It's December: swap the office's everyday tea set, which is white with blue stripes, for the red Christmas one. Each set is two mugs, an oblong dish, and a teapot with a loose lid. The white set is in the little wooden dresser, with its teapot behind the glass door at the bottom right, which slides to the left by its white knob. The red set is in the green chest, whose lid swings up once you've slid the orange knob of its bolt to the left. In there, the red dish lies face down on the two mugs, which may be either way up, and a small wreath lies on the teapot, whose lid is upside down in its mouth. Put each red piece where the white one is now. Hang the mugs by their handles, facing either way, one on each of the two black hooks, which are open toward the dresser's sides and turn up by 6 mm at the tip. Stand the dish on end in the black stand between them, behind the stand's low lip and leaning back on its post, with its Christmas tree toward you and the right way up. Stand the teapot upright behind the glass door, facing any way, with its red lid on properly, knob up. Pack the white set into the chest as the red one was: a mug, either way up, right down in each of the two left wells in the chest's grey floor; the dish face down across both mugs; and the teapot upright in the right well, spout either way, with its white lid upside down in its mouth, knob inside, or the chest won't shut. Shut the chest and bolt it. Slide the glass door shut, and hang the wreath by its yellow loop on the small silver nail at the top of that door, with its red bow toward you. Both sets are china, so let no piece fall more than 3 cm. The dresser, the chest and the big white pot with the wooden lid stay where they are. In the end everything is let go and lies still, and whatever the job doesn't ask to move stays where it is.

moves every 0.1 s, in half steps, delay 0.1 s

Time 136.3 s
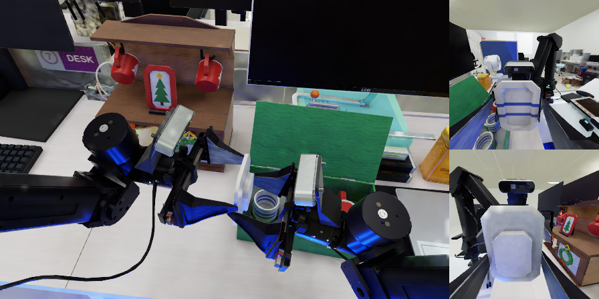C546 R506596317405482527528500596070 L507590316596493473473500404085

R536516500496496480490 L434512525498490502460
R518518502494496483490 L456508519498492502460
R513528511491498475490 L472514523498482502479
R516530518490498465490 L477524533496468504491
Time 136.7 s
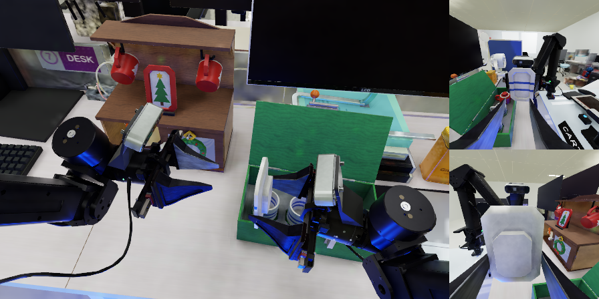C546 R512598318404492527527500596070 L497592320598494479479499402037

R521538522489496457490 L473532547496458504500
R522546518485496455490 L473536551497454506500
R521548512485494455490 L472536551497454506500
R523544511487494457490 L471534549497456506500
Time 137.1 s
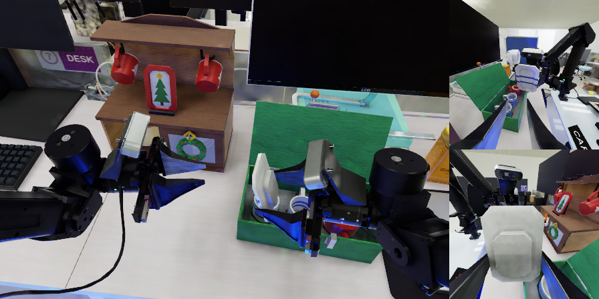C546 R516603323405517527527498596070 L493598327600497504503495400033

R524542513487496457490 L469534550497456506500
R526544513487496457490 L469534550499456506500
R525540511487496457490 L469534550499454506500
R525538511485496457490 L469532548499456506500
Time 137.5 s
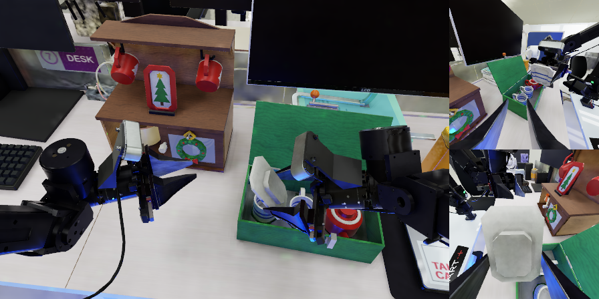C546 R520610328414544524526497597070 L488606336595503531531493405033

R525536511485496459490 L467530548499456506500
R523536510485494459490 L469528546499456506500
R523534510485494459490 L469528548499456506500
R523532508485496459490 L467530548499456506500
